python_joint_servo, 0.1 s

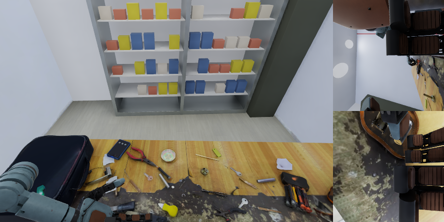R joints 117 -14 1 88 122 62 144, 353 -721 13, -7 -3 -100, -71 70 3, 11, tips -71 -81 100, -71 -104 107, -46 -109 102, -14 -81 61, 5 -92 52. L joints -133 -44 -25 119 -81 -57 26, 256 104 188, 22 -76 61, -39 -64 -66, 146, tips -81 47 121, -118 210 87, -92 222 82, -12 82 61, 8 92 53. Torso joints 136. Base. Camera 56 2 664, 79 0 -61, 0 -100 0
right.servo_j([2.048, -0.238, 0.009, 1.534, 2.122, 1.074, 2.522])
right.gripper.move(0.011)
right.move_thumb(-0.071, -0.081, 0.100)
right.move_index(-0.071, -0.104, 0.107)
right.move_middle(-0.046, -0.109, 0.102)
right.move_ring(-0.014, -0.081, 0.061)
right.move_little(0.005, -0.092, 0.052)
left.servo_j([-2.323, -0.764, -0.431, 2.072, -1.407, -0.987, 0.459])
left.gripper.move(0.146)
left.move_thumb(-0.081, 0.047, 0.121)
left.move_index(-0.118, 0.210, 0.087)
left.move_middle(-0.092, 0.222, 0.082)
left.move_ring(-0.012, 0.082, 0.061)
left.move_little(0.008, 0.092, 0.053)
torso.move(0.136)
base.move(0.000, 0.000, 0.000)

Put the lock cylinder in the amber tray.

right.servo_j([2.048, -0.239, 0.009, 1.534, 2.122, 1.075, 2.522])
right.move_thumb(-0.071, -0.081, 0.099)
right.move_index(-0.071, -0.105, 0.108)
left.gripper.move(0.147)
